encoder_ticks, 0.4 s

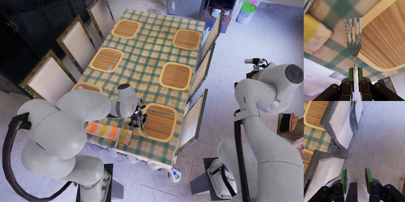R joints -23 -64 9 -160 19 123 -23, 347 -440 389, 48 0 -88, -1 -100 0, 39. L joints -9 -2 -29 -151 -33 137 -41, 267 98 91, -31 -20 -93, 50 -86 2, 11. Camera -157 43 1134, 51 -2 -86, -5 -100 -1
1782,1322,2145,228,2260,3445,1782,39,1946,2030,1715,334,1673,3607,1585,11

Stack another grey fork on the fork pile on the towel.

1782,1322,2145,228,2260,3445,1782,40,1961,1952,1749,262,1886,3516,1947,0
